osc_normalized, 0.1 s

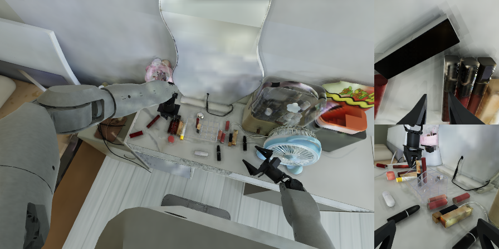R 429 -158 95, 49 87 -6, 87 -49 0, 89. L 534 276 33, -17 0 -98, 4 -100 -1, 24. Base. Head 15 66. Camera 142 72 931, 39 10 -92, 26 -96 0

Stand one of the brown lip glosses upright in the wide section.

[0.000, 0.000, 0.000, 0.000, 0.000, 0.000, -0.98, -0.006, -0.012, -0.017, -0.005, 0.006, -0.006, 0.49, 0.000, 0.000, 0.000, 0.000, 0.000]
